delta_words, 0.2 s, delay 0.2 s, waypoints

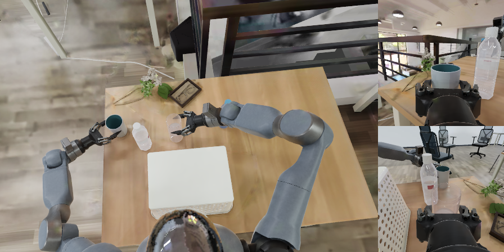R -90 1123 514, -83 55 9, 11 0 99, 69. L -367 1173 539, 77 16 62, 63 0 -78, 75. Camera 1250, -2 91 41, 100 2 0

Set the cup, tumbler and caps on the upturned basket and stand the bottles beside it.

R right 1 up 20 cw 1 tipleft 1 close 41 L right 6 up 20 away 1 tipaway 0 close 41
